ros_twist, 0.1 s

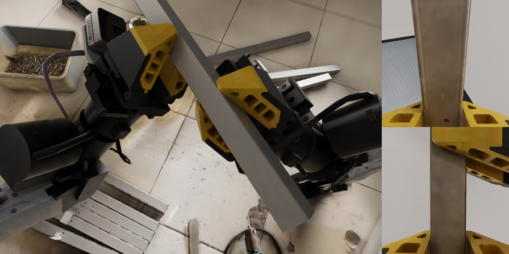R 96 -81 481, 32 68 66, -10 71 -69, 22. L 173 -67 481, 11 -74 66, -9 65 75, 23. Camera 0 -12 683, 36 -17 -92, -36 -93 3

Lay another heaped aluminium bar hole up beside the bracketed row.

right_twist: {linear: {x: 0.000, y: 0.000, z: 0.000}, angular: {x: 0.00, y: 0.00, z: 0.00}}
right_gripper: {position: 0.000}
left_twist: {linear: {x: 0.000, y: 0.000, z: 0.000}, angular: {x: 0.00, y: 0.00, z: 0.00}}
left_gripper: {position: 0.000}
